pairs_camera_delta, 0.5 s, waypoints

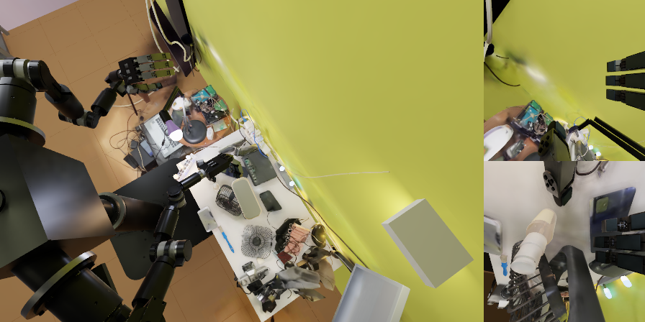R -109 91 1272, 17 79 59, -98 18 3, 81, tips -112 -53 139, -133 -138 117, -109 -162 138, -85 -183 130. L -381 -396 1122, 65 -25 72, 54 -51 -67, 114, tips -112 41 144, -161 174 130, -136 197 129, -109 216 121. Camera 1278, 0 -26 -97

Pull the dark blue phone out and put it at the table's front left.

R: position x=-24 y=+3 z=+0 rotation rx=+0.1 ry=-0.2 rz=+0.1 grip=-1 thumb thumb_x=+1 thumb_y=-1 thumb_z=+0 index index_x=+0 index_y=+0 index_z=+1 middle middle_x=+0 middle_y=+0 middle_z=+0 ring ring_x=+0 ring_y=+0 ring_z=+0 | L: position x=+1 y=+0 z=-2 thumb thumb_x=+0 thumb_y=+0 thumb_z=+0 index index_x=+0 index_y=+0 index_z=+0 middle middle_x=+1 middle_y=-1 middle_z=+0 ring ring_x=+1 ring_y=-1 ring_z=+0
